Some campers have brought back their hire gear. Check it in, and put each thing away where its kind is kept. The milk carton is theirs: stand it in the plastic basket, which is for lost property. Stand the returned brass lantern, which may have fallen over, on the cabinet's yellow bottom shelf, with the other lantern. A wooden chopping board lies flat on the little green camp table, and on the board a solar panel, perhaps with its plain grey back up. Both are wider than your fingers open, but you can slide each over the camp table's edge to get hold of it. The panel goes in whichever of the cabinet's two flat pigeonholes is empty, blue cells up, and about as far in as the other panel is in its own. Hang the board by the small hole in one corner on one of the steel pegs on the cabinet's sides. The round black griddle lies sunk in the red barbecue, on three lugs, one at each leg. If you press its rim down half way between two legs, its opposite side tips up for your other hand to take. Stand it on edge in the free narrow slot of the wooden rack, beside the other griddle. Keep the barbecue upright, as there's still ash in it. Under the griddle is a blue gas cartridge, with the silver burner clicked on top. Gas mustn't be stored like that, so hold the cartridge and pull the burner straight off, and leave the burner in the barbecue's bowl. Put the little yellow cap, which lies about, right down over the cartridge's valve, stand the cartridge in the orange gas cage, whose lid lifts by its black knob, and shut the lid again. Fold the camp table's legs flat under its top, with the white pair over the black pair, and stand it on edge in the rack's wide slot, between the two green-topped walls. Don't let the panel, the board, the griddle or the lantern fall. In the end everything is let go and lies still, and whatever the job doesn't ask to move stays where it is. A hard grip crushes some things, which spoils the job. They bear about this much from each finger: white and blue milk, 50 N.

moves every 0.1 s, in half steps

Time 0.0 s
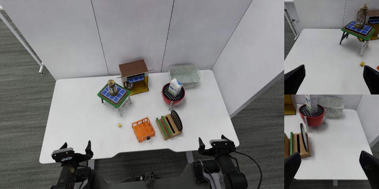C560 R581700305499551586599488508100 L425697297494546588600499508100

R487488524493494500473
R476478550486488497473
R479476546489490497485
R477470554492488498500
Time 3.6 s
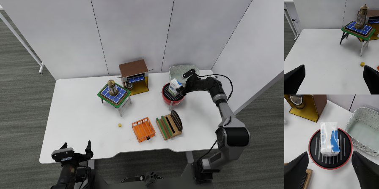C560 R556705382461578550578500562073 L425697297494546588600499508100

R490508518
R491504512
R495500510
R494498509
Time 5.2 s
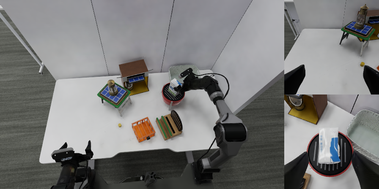C560 R553708386460577549577499564073 L425697297494546588600499508100

R484520517
R489516513
R491514512
R492512510
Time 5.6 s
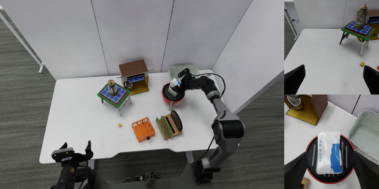C560 R551711388460577549577499564073 L425697297494546588600499508100

R492512510
R494512509
R494512509
R495510508
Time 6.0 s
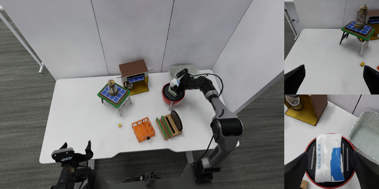C560 R550714390460577549577499564073 L425697297494546588600499508100

R496506505
hold
hold
hold
R500500500501500502494
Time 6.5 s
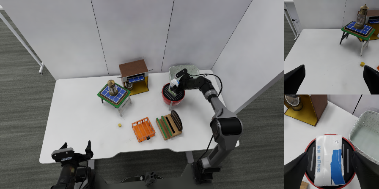C560 R549714390460577550577499564072 L425697297494546588600499508100

R500500500501500502494
R500500500500500500489
R503502498500500500489
R503502498500500500489
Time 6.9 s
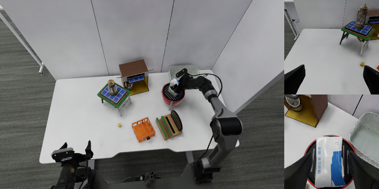C560 R549714391459576550576499564056 L425697297494546588600499508100

R503502498500500500489
R501502497500500500489
R501502497500500500489
R499500498500500500489
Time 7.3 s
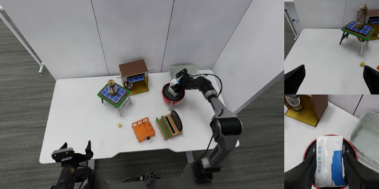C560 R549714390459576550576499564041 L425697297494546588600499508100

R500500500500500500489
R500498500500500500489
R500498500500500500489
R500498500500500500489
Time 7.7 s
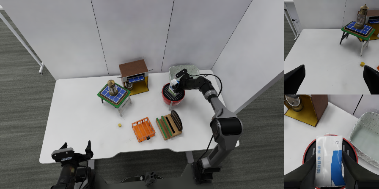C560 R549714390459576550576499564034 L425697297494546588600499508100

R500500500500500500489
R500498500500500500489
R500500500500500500494
R500500500500500500494
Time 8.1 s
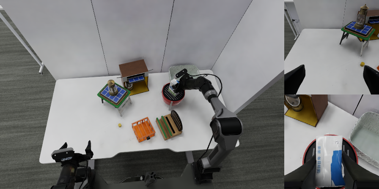C560 R549714390459576550576499564033 L425697297494546588600499508100

R500500500500500500494
R500500500500500500505
hold
hold
R501470502
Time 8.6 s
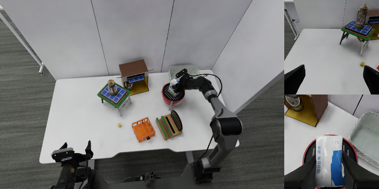C560 R549714390459576550576499565033 L425697297494546588600499508100

R503440505500502500500
R516432530500512500500
R530430557503522501500
R538440570504528500500
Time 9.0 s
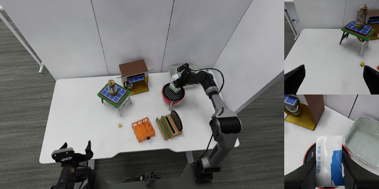C560 R551707395462577551580500560033 L425697297494546588600499508100

R545458578504530500500
R549470580504532500500
R550476582504534500500
R553480583505536501500
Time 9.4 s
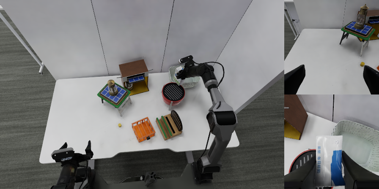C560 R558705408472578556589500545033 L425697297494546588600499508100

R554482582505536501500
R552482578507534500500
R555486574507534500500
R557492575507536500500
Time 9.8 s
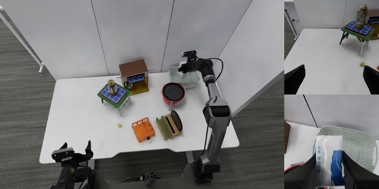C560 R565707420482579559596500528033 L425697297494546588600499508100

R552492567509534499500
R545512555509528499500
R539530544509524499500
R532534541511520498500
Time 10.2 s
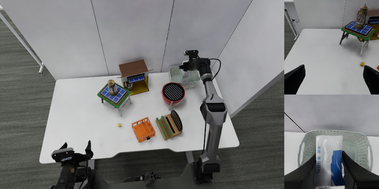C560 R571715427491579560599500514033 L425697297494546588600499508100

R522542533512512500500
R516548523511506498500
R511544519512504497500
R509522518512502497500
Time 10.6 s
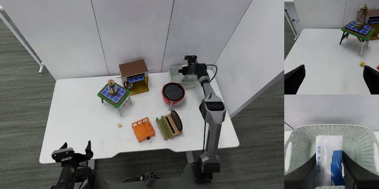C560 R573728428494580560600500510033 L425697297494546588600499508100

R509512518513502499500
R506504517513502499500
R506504517513502499500
R508502516512500500500
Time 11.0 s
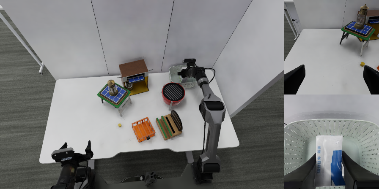C560 R573734428494579561600500510033 L425697297494546588600499508100

R508498516511500498500
R508492516511500498500
R505490516511502498500
R505488516511500498500
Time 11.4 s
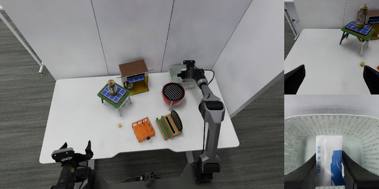C560 R573737428494579560600500510033 L425697297494546588600499508100

R505490516512500500500
R505488516512500500500
R505482516511500498500
R507476515511502498500
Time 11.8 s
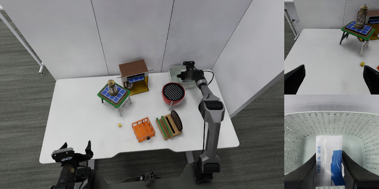C560 R573739428494579561600500510033 L425697297494546588600499508100

R507474515511502498500
R505476516512500500500
R505476516511500498500
R505478511509500499500
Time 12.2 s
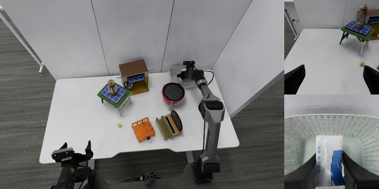C560 R573738429494578563600500509033 L425697297494546588600499508100

R504482507506500499500
R503484505
R502486503
R502488503
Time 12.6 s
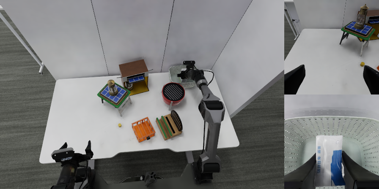C560 R574738430494577563600500509033 L425697297494546588600499508100

R501490502
R501490502
R501492502
R501494502
hold
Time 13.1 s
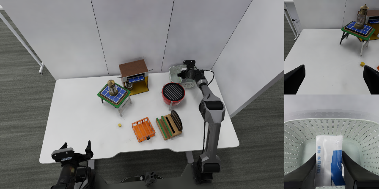C560 R574737430495576564600499509033 L425697297494546588600499508100

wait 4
R498506501
R497512502
R497518502
R498524504
R497524502
R497524499
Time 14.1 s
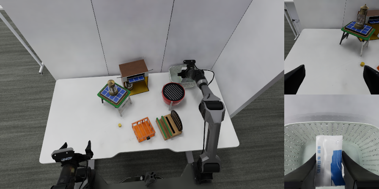C560 R574736431495575566600499509033 L425697297494546588600499508100

R496524498
R496524498
R496524498494500501522
R496522498494500501522
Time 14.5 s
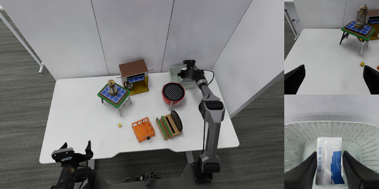C560 R574736432495575566600499509047 L425697297494546588600499508100

R498520497496500500512
R497528490493500500500
R498530489491500501500
R498528489491500501500
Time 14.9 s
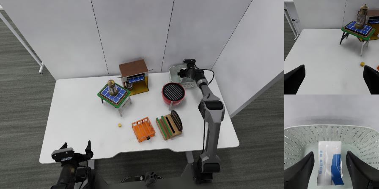C560 R574736432495574567600499509053 L425697297494546588600499508100

R498524489493500500500
R499516491
R502484473
R506458456
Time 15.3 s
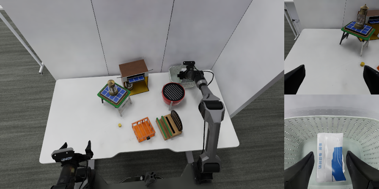C560 R574739429495577563600499509053 L425697297494546588600499508100

R496424435500500500522
R484396428504500500522
R463404436506500499510
R446424446508498498500
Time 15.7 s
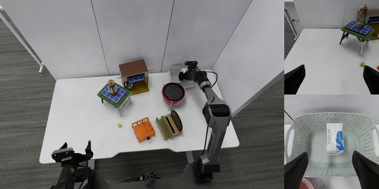C560 R571726418495577564600499509074 L425697297494546588600499508100

R435442451508496498500
R454460467
R451460473508498498500
R441458473509498499500
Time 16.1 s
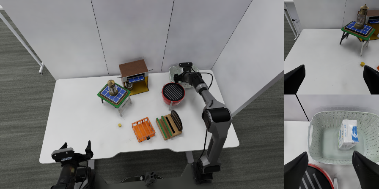C560 R562721411495576564599497511074 L425697297494546588600499508100

R433456466509498499500
R448462476509498499500
R448462476509496499500
R440464471509496499500
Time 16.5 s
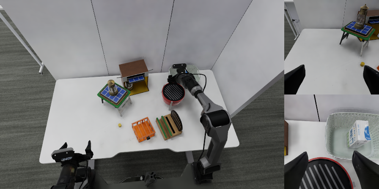C560 R552718407495575566599496513074 L425697297494546588600499508100

R433462466510496501500
R447466474507496500500
R448468473508496502500
R442468470510496501500
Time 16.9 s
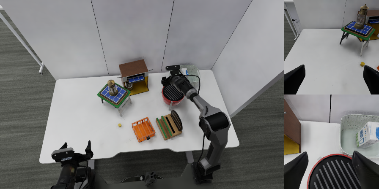C560 R542714402493573568599495515074 L425697297494546588600499508100

R433466463510496501500
R447470474507496500500
R448470473508496502500
R444470469508496502500
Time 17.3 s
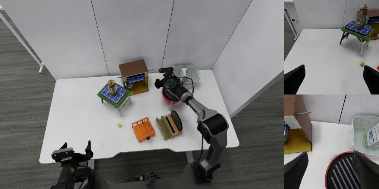C560 R532712397491570570598495518074 L425697297494546588600499508100

R433468463511496503500
R447472471508496502500
R447472471509496504500
R444472469511494503500
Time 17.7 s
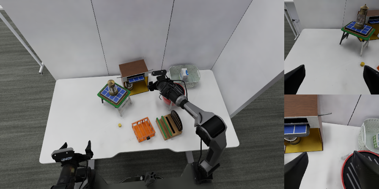C560 R520709392487567573598495521074 L425697297494546588600499508100

R433470463512494504500
R450474472508496502500
R449474470509496504500
R444474469511496503500
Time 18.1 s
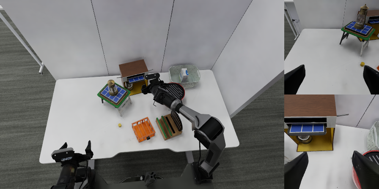C560 R511708387484564575597495524074 L425697297494546588600499508100

R432472464513494506500
R448476473510494505500
R447478474510496505500
R440480471512496504500
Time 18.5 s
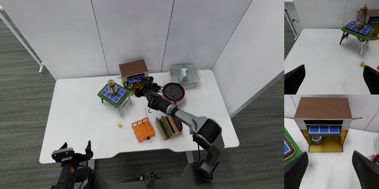C560 R501705381480560578596496528074 L425697297494546588600499508100

R430480465513494506500
R445484475509494504500
R444484478510496505500
R438482475513496506500
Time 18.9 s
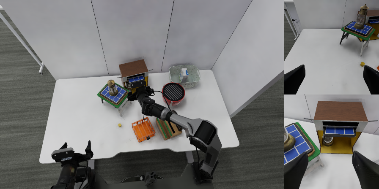C560 R490704376475555579595498532074 L425697297494546588600499508100

R427482469514494508500
R443484476513496506500
R442484481513496506500
R434484484514496508500
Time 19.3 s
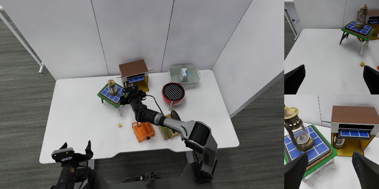C560 R479703371470550581594499535074 L425697297494546588600499508100

R430484484517496508500
R442486486514498508500
R450488495513500506500
R457488503513502506500
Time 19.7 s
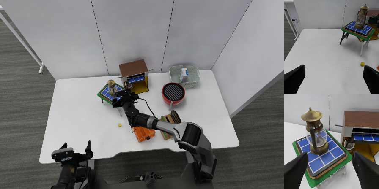C560 R469703369466543584593500538074 L425697297494546588600499508100

R462488507513502506500
R468488505512502504500
R473488505510502505500
R477486505509502504500
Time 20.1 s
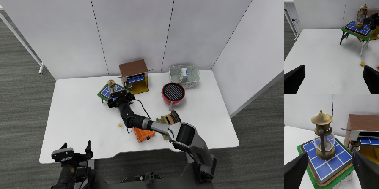C560 R464704369465539586593500537074 L425697297494546588600499508100

R481486504508502505500
R483488503508502505500
R483488503508502505500
R483488503508502502500
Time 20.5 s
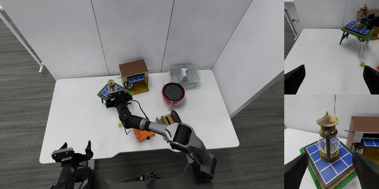C560 R461704370465536586593501537074 L425697297494546588600499508100

R488486503505502501500
R494486501
R499486503
R501488502
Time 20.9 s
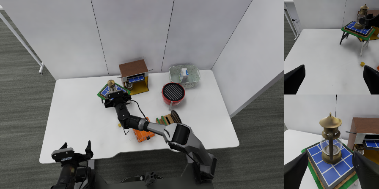C560 R460704370465535587593501537074 L425697297494546588600499508100

R501488502
R501488502
R500492500
R500494500
hold
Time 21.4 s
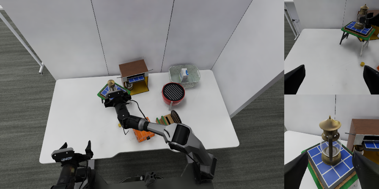C560 R460703370466534587593501536074 L425697297494546588600499508100

hold
hold
hold
R494508518
R490516534
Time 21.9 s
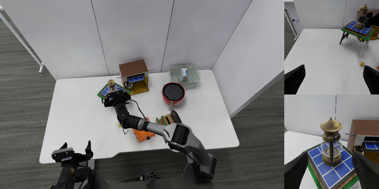C560 R459702371465534588593501537074 L425697297494546588600499508100

R493516530502502499500
R492518533
R490516534
R489514532
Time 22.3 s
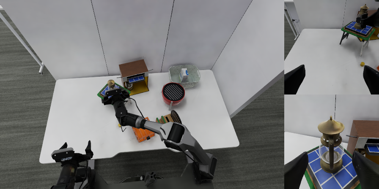C560 R457705376467533588594499535074 L425697297494546588600499508100

R493512527
R492512521
R491510520
R493510519
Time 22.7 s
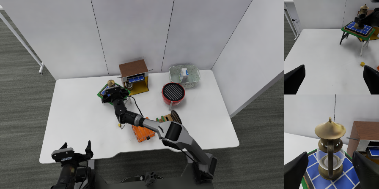C560 R456706379467533589594499535074 L425697297494546588600499508100

R493510519
R493510519
R493508516
R496508512
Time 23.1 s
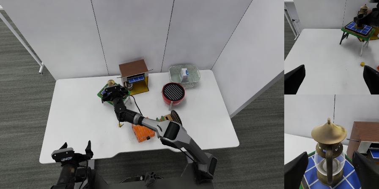C560 R456707382468533589594498535074 L425697297494546588600499508100

R497506507
R498504504
R499504503
R499504503497498502495
